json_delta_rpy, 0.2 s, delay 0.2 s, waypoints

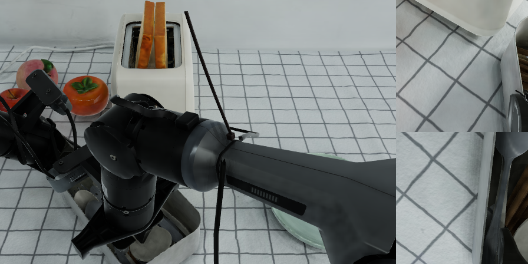R 318 108 41, 12 10 -99, 69 -72 1, 18. L 452 199 56, 41 -53 -74, -79 -62 1, 2. Camera 12 30 520, 73 -2 -68, -1 -100 2

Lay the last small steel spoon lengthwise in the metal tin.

{"right": {"position": {"x": -1.2, "y": -0.4, "z": 9.8}, "rotation": {"roll": -0.3, "pitch": 0.2, "yaw": 0.0}}, "left": {"position": {"x": 0.2, "y": 0.6, "z": 0.2}, "grip": 0.00}}
